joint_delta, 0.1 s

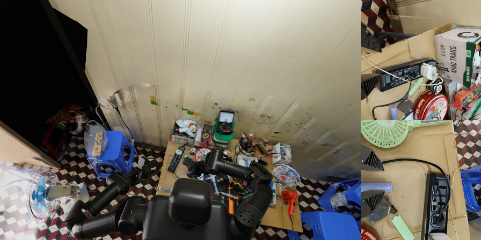R joints -65 -37 85 -114 -62 65 2, 358 -16 81, 9 37 -92, 97 -23 0, 30. L joints 29 61 -1 -127 59 27 0, 366 214 109, 59 -52 -62, -50 -83 22, 33. Camera -89 41 1435, 54 3 -84, 10 -99 3

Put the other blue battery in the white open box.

R506497501510506491501501 L500500500500500500500499
